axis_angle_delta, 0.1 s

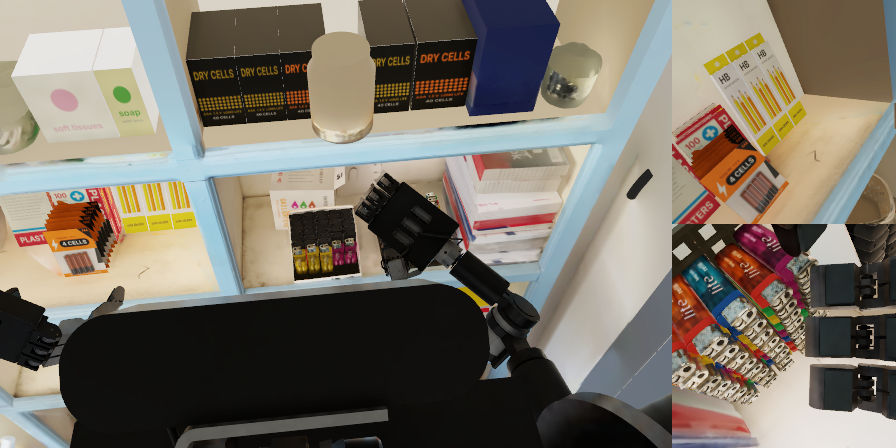R 547 -156 85, 54 -17 -82, -84 -13 -53, 14, tips -110 -71 126, -91 -89 120, -67 -106 120, -45 -125 113. L 422 439 151, 94 -3 -35, -3 -100 1, 114, tips -112 41 144, -161 174 130, -136 196 129, -109 216 121. Camera -121 -19 950, 63 -4 -78, -9 -100 -2

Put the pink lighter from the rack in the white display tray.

right position: 0.2 0.0 -0.6; rotation: 0.25 -0.74 -0.63 0.2; gripper: 1.3; thumb: 0.0 0.0 0.0; index: 0.0 0.0 -0.2; middle: 0.0 0.1 0.0; ring: 0.0 0.0 0.0
left position: 0.0 0.0 0.0; rotation: 0.05 0.82 0.58 0.1; thumb: 0.0 0.0 0.0; index: 0.0 0.0 0.0; middle: 0.0 0.0 0.0; ring: 0.1 -0.1 0.0
